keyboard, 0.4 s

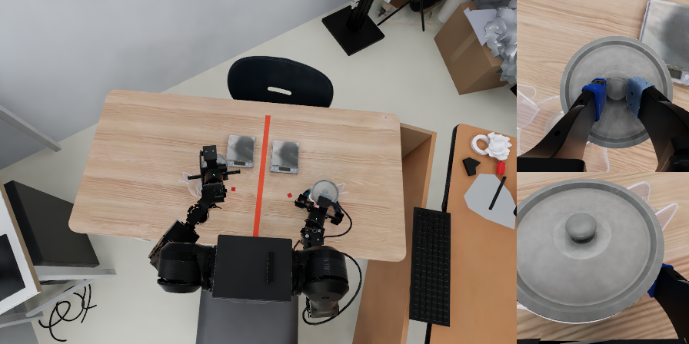R 238 1127 258, 34 49 80, 92 1 -39, 86. L -136 1059 349, -10 75 66, 99 1 14, 17. Camera 1182, 1 96 30, 100 -1 0

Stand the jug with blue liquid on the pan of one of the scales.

R> x21 L> a7 f1 s9 q3 x17
